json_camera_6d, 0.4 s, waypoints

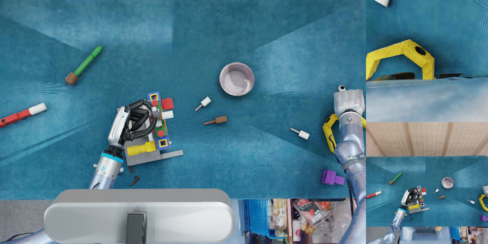R 502 -23 1136, 7 39 92, 5 -92 39, 36, tips -17 92 119, -34 118 143, -35 76 91, -47 74 74, -61 70 60. L -68 -17 917, 93 -27 -27, -23 -96 14, 13, tips 6 97 111, 29 106 142, 31 83 91, 43 84 73, 56 79 58. Camera 1152, 0 -16 -99
{"right": {"position": [0.502, -0.023, 1.136], "rotation": [-0.997, -0.014, 0.081, 0.045, -0.920, 0.390], "gripper": 0.036, "thumb": [-0.017, 0.092, 0.119], "index": [-0.034, 0.118, 0.143], "middle": [-0.035, 0.076, 0.091], "ring": [-0.047, 0.074, 0.074], "little": [-0.061, 0.070, 0.060]}, "left": {"position": [-0.068, -0.017, 0.917], "rotation": [0.296, 0.072, 0.952, -0.233, -0.962, 0.145], "gripper": 0.013, "thumb": [0.006, 0.097, 0.111], "index": [0.029, 0.106, 0.142], "middle": [0.031, 0.083, 0.091], "ring": [0.043, 0.084, 0.073], "little": [0.056, 0.079, 0.058]}}

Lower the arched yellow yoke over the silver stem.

{"right": {"position": [0.503, -0.017, 1.154], "rotation": [-0.996, -0.023, 0.083, 0.053, -0.923, 0.381], "gripper": 0.042, "thumb": [-0.017, 0.092, 0.118], "index": [-0.034, 0.117, 0.143], "middle": [-0.035, 0.076, 0.091], "ring": [-0.047, 0.074, 0.074], "little": [-0.061, 0.070, 0.060]}, "left": {"position": [-0.069, -0.017, 0.917], "rotation": [0.296, 0.072, 0.952, -0.233, -0.961, 0.145], "gripper": 0.000, "thumb": [0.007, 0.097, 0.111], "index": [0.029, 0.106, 0.142], "middle": [0.031, 0.083, 0.091], "ring": [0.043, 0.084, 0.073], "little": [0.056, 0.079, 0.058]}}
